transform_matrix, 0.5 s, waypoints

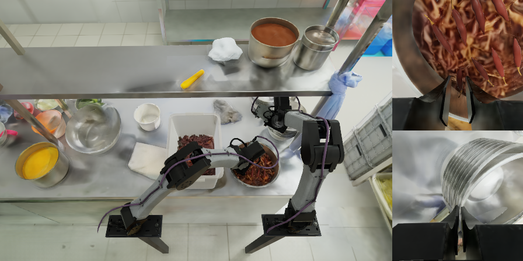R 441 -344 147, 47 -11 -87, 73 -50 46, 3. L 263 -139 75, 39 -26 -89, -66 -75 -7, 23. Camera -171 48 1087, 54 1 -84, 0 -100 -2
right matrix: 0.490 0.733 0.471 0.441 0.859 -0.500 -0.114 -0.344 0.152 0.461 -0.874 0.147; gripper: 0.003
left matrix: 0.647 -0.659 0.385 0.263 -0.610 -0.749 -0.257 -0.139 0.458 -0.069 -0.886 0.075; gripper: 0.023

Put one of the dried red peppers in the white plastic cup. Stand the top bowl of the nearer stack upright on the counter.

right matrix: 0.490 0.733 0.471 0.441 0.858 -0.500 -0.114 -0.343 0.152 0.461 -0.874 0.146; gripper: 0.000
left matrix: 0.656 -0.648 0.387 0.261 -0.602 -0.758 -0.250 -0.139 0.455 -0.069 -0.888 0.073; gripper: 0.007
